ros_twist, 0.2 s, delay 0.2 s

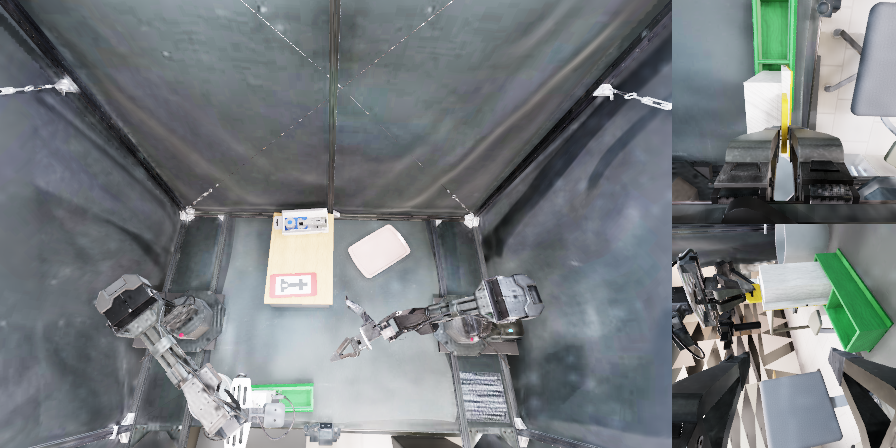R -122 -22 177, -44 88 -19, 7 -18 -98, 61. L -252 209 196, -2 -3 -100, -100 -5 2, 5. Camera -164 1 1135, 44 -2 -90, 1 -100 3

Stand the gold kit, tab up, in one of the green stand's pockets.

right_twist: {linear: {x: 0.031, y: -0.009, z: 0.006}, angular: {x: 0.01, y: 0.00, z: -0.07}}
right_gripper: {position: 0.061}
left_twist: {linear: {x: 0.002, y: -0.002, z: 0.002}, angular: {x: -0.01, y: 0.02, z: -0.01}}
left_gripper: {position: 0.024}
